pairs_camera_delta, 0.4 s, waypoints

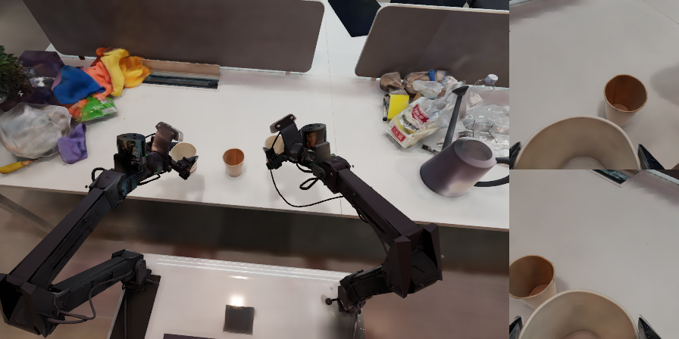R 62 -76 832, -54 -30 79, 79 -52 34, 73. L -201 -50 796, 50 -32 80, 80 51 -30, 73. Camera 871, 2 -53 -85

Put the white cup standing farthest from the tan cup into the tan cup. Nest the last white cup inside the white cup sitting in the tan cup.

R: position x=-136 y=-18 z=+27 rotation rx=-0.3 ry=-0.1 rz=-0.3 grip=-2 | L: position x=+0 y=+2 z=+0 rotation rx=-0.5 ry=+0.1 rz=+0.2 grip=-3
